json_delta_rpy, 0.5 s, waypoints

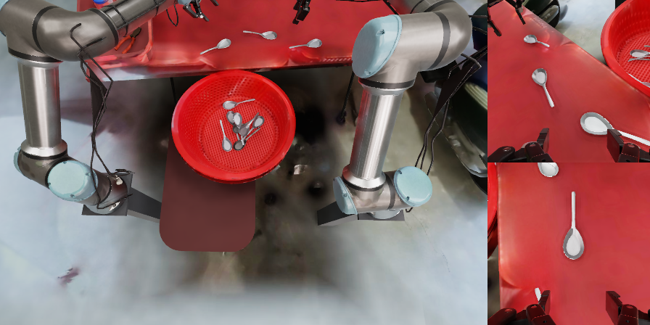R 711 -206 126, 2 26 -97, 100 -8 0, 66. L 713 133 138, -14 -60 -78, -83 50 -24, 68. Camera -178 -25 977, 30 2 -95, 2 -100 -1

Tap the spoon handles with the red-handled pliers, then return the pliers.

{"right": {"position": {"x": -14.5, "y": 112.4, "z": -23.9}, "rotation": {"roll": -0.1, "pitch": 0.1, "yaw": 14.2}}, "left": {"position": {"x": -33.7, "y": 211.7, "z": 15.8}, "rotation": {"roll": 21.3, "pitch": -19.2, "yaw": -41.3}, "grip": 1.00}}
